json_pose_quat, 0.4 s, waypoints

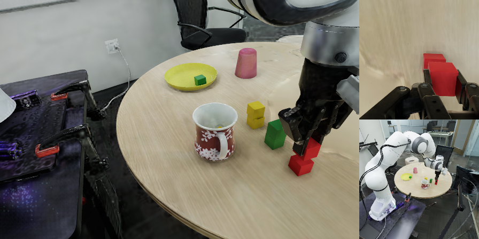R 594 -281 71, 0 -3 -100, -100 1 0, 30. Camera 306 -496 375, 20 77 -61, 95 -31 -9
{"arm": {"position": [0.594, -0.281, 0.071], "rotation": [0.011, 0.705, -0.709, 0.010], "gripper": 0.030}}

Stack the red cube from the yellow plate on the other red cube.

{"arm": {"position": [0.597, -0.278, 0.068], "rotation": [0.001, 0.708, -0.706, -0.002], "gripper": 0.000}}
